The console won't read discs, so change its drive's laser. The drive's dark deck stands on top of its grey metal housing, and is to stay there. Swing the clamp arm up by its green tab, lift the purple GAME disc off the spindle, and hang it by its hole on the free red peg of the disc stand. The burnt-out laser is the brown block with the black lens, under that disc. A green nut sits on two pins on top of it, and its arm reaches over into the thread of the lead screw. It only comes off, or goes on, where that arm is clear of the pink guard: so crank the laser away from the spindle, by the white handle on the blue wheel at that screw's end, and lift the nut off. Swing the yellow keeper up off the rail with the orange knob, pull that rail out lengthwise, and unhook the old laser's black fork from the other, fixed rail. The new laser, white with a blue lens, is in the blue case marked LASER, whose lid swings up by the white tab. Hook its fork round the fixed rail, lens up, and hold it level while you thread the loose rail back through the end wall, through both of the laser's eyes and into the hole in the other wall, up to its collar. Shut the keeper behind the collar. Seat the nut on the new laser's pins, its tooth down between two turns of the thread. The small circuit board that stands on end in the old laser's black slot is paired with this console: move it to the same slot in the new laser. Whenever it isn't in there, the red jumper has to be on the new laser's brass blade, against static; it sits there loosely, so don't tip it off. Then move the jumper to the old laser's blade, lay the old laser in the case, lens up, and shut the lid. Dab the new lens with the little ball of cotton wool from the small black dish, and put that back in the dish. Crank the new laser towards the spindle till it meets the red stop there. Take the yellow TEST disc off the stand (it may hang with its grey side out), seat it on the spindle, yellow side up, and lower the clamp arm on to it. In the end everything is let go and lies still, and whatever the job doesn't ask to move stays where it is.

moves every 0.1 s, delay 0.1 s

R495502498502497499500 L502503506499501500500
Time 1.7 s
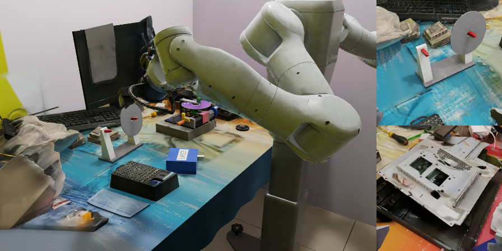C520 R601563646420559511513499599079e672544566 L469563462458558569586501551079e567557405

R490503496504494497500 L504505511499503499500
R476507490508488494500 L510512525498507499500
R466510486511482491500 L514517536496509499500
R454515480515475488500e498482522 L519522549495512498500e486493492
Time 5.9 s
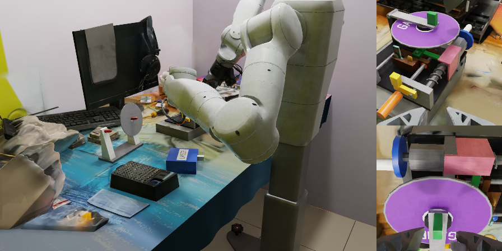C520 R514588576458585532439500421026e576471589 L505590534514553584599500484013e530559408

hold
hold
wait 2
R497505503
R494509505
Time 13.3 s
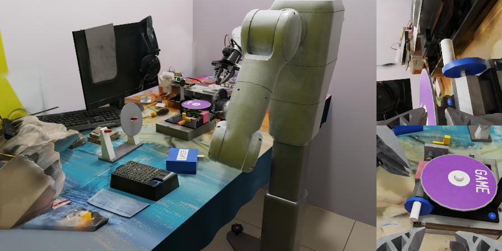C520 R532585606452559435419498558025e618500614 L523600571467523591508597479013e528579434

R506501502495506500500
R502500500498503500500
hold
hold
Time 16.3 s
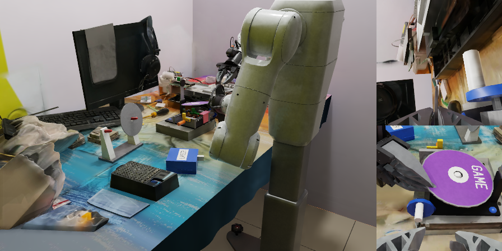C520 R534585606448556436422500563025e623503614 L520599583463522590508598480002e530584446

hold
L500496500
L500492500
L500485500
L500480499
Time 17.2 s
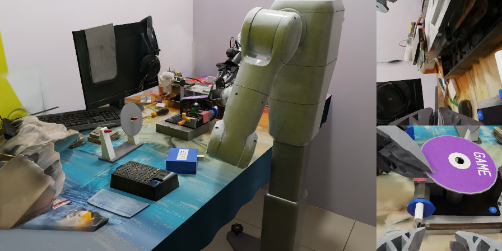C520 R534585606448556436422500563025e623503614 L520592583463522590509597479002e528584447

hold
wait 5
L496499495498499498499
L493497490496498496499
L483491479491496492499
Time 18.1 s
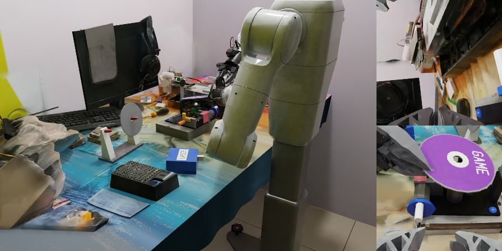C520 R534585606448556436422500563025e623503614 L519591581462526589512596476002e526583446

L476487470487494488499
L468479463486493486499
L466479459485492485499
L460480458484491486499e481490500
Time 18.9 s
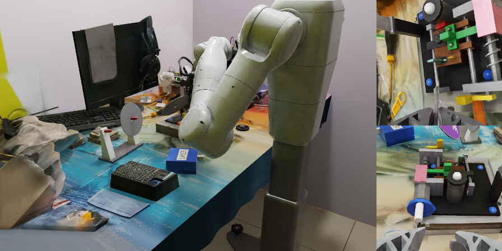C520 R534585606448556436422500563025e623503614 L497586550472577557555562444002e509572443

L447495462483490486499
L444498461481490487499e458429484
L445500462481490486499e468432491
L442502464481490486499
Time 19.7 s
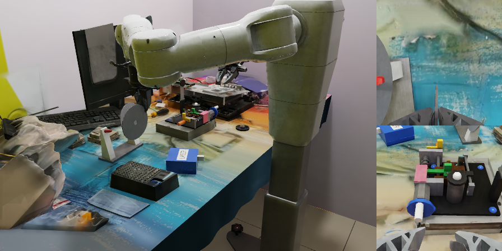C520 R534585606448556436422500563025e623503614 L458589520512599505583493445002e483525444

L458504477488493493499
L473503485492496495499
L481502489494497497499
L492501495497498499499
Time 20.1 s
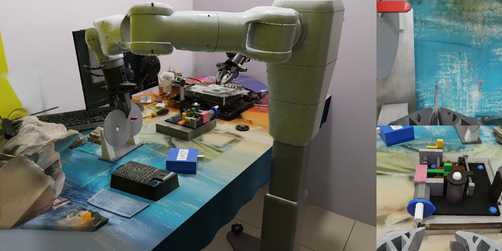C520 R534585606448556436422500563025e623503614 L447590513520598494585480451002e480514453

L495500497
hold
hold
hold
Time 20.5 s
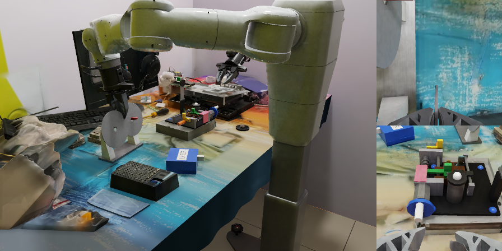C520 R534585606448556436422500563025e623503614 L446590512520598493586479453002e480511456

Le501486505
Le503472510
L497499497e505466515
L496499495e506467517
L497499495e506474517
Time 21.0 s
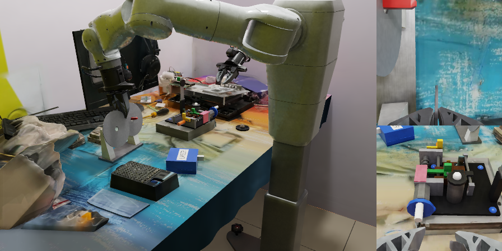C520 R534585606448556436422500563025e623503614 L447591514521598494585479453002e481502460

L497500495
L498500497
hold
hold
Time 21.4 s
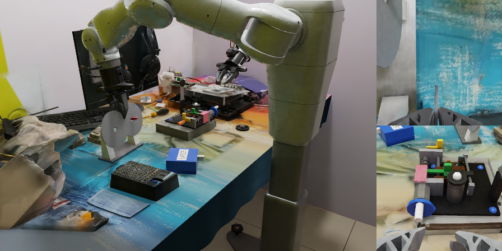C520 R534585606448556436422500563025e623503614 L446591512520598493586479453002e482497463

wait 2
L497503502
L494507504
L491508505
L489506506
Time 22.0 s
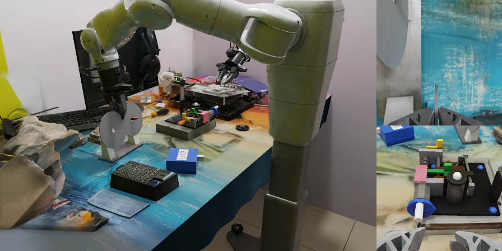C520 R534585606448556436422500563025e623503614 L444592513520598493586479453002e482499465

L488504507
L488504508e501507521
L490504507e501505520
L490504503
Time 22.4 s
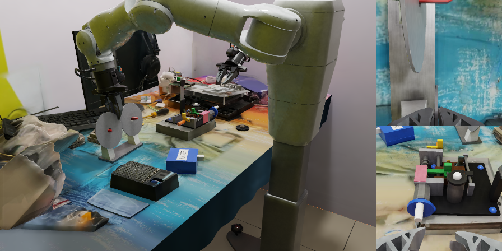C520 R534585606448556436422500563025e623503614 L440593516520598493586479453002e482501471

L494502501
L498502500
hold
hold
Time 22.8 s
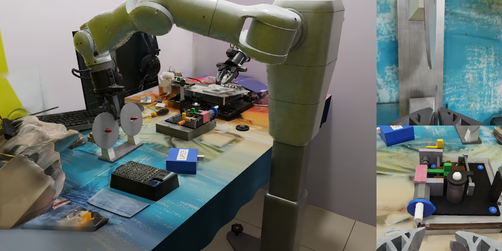C520 R534585606448556436422500563025e623503614 L437594517520598493586479453002e482503474

hold
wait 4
R500502498503500498500 L501500500500500499514
R499504495505500495500 L500500500500500499513
R495506487512499490500 L499495502500500500509
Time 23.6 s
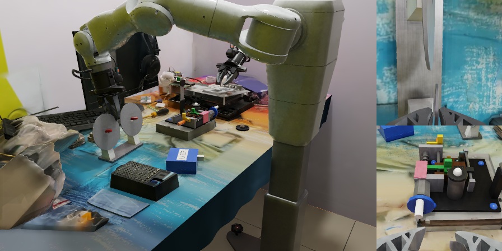C520 R534586606449559437422500563025e622502614 L438594517520598493586479453009e482503475

R493510482518498486500 L500489504
R491509475523497483500 L500481507
R492512473526497479500 L499476508502500500500
R492512470526496479500 L504483504507499499500
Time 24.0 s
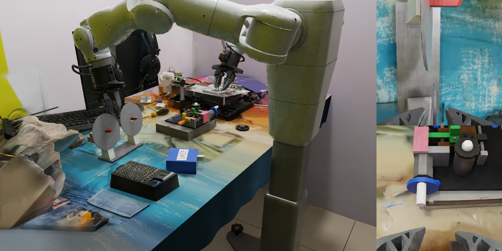C520 R532592600466584458423500564025e615492611 L438589518521597493585478453014e482501474

R492513471526496480500 L509492499510499498500e502482476
R495512475521496483500 L521502491517498495486e501484452
R496511478516496485500 L527507485523497494486
R497508486510498490500 L537511479530496492500
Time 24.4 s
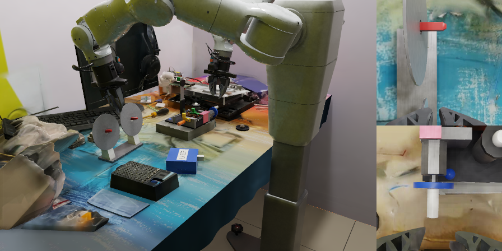C520 R529596591491599489421499561025e594480605 L443587518524596513586485451002e483497461

R497506490506498494500 L544512481534496491500
R499503497503499498500 L550513478536494490500
R499501498 L553515475535492490500
L557518472530488492500
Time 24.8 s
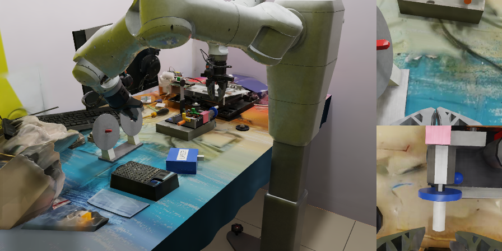C520 R528598588498600497420500560025e585479601 L462594508531571563589501455000e497511421

L558519472526484494500
L560516474521482495500
L558515474516480496500
L556515473511477497500
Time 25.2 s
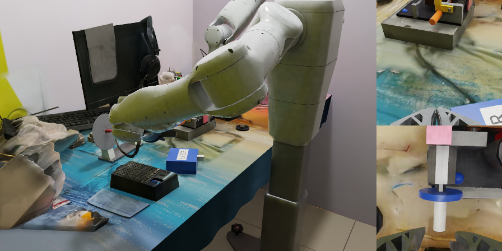C520 R528598588498600497420500560025e585479601 L482601497518550585597505476000e526531399

L556517471506476497500
L552516473503478496500
L547515475502481496500
L539513480502485497500
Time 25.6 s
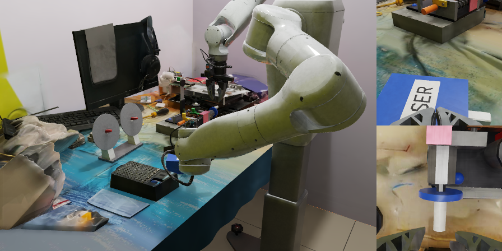C520 R528598588498600497420500560025e585479601 L504609485488542590599503511000e566535396

L532511484502487497500
L520506490501491498500
L514504494500495499500
L506501498
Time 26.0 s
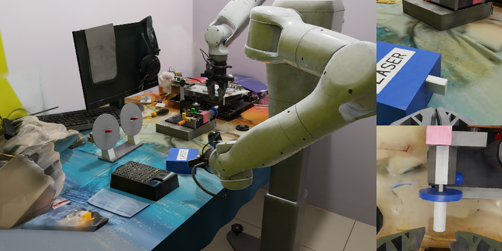C520 R528598588498600497420500560025e585479601 L513612480478541589597500524000e580530399

L502500500
hold
hold
R500505500
R500510499501500499500
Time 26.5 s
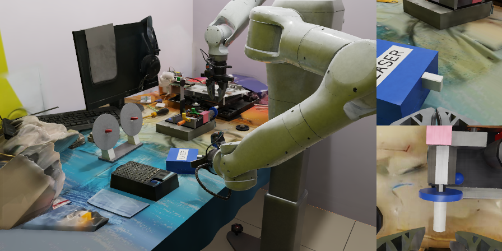C520 R528599588497600497420500560025e584480601 L514612480477541588597500525000e581530399

R500519498
R500524499
R501521499
R501514499
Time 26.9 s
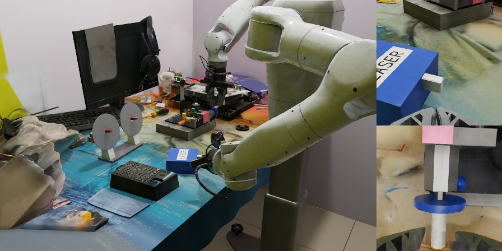C520 R528605587498600498420500560025e581483601 L514612480477541588597500525000e581530399

R500506500
R500502500
hold
hold
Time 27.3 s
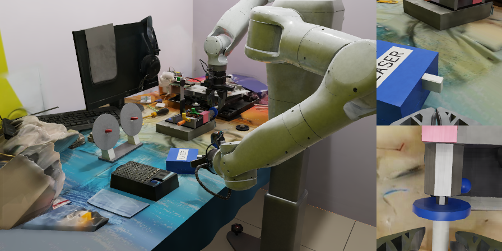C520 R528608587499600498420500560025e580484602 L514612480477541588597500525000e581530399

hold
R500500500500500500482
R500500500500500500482
R500500501500500500490
hold
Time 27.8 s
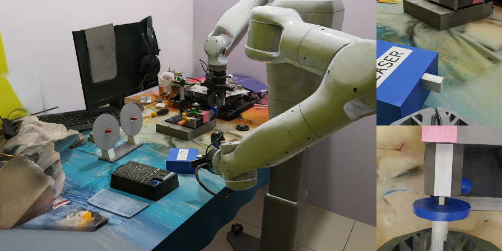C520 R528608587498600498420500560011e580484602 L514612480477541588597500525000e581530399

hold
hold
R503502498
R507504495
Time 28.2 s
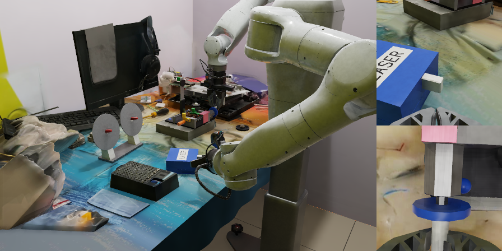C520 R528608587498600498420500560011e580485602 L514612480477541588597500525000e581530399

R510507493
R512510491499500499504
R500500500500500500500
R500500500
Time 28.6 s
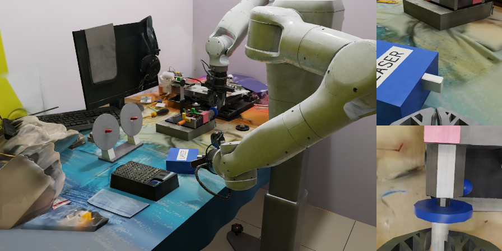C520 R530609586497600498420499560011e580485602 L514612480477541588597500525000e581530399

R497498502
hold
hold
R502500499500500500507
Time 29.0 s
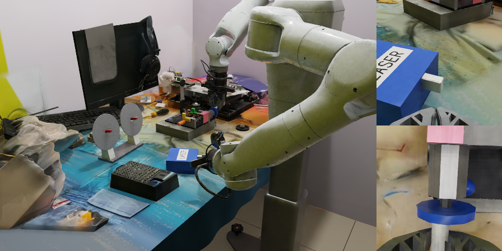C520 R529609586497600498420498560011e580485602 L514612480477541588597500525000e581530399

R505501497500500499500
R506503496
R506505496
R505506497
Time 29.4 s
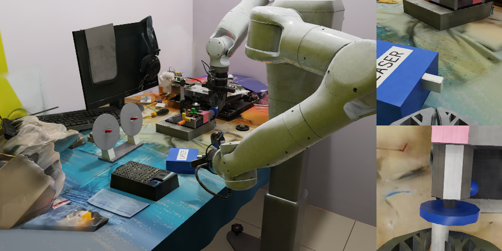C520 R530609586497600499420498560011e580485602 L514612480477541588597500525000e581530399

R503507498
R502504499
R501502500
hold
